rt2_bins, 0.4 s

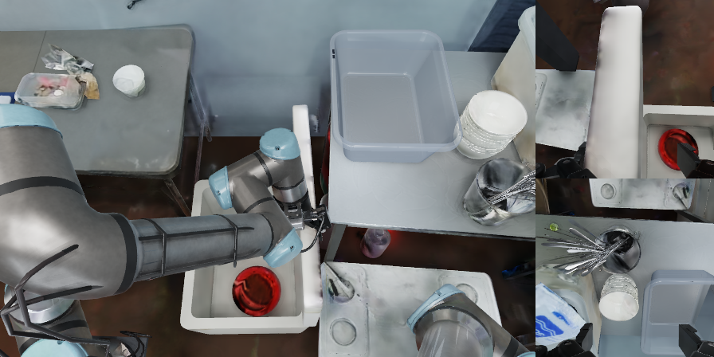R 371 -463 1218, 48 -2 -87, 2 100 -1, 88. L 317 -33 804, -33 -17 -93, -9 98 -15, 87. Camera 6 -1 1728, 46 6 -89, 3 -100 -5

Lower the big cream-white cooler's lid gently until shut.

0 128 128 128 128 128 128 0 127 147 125 121 135 126 0
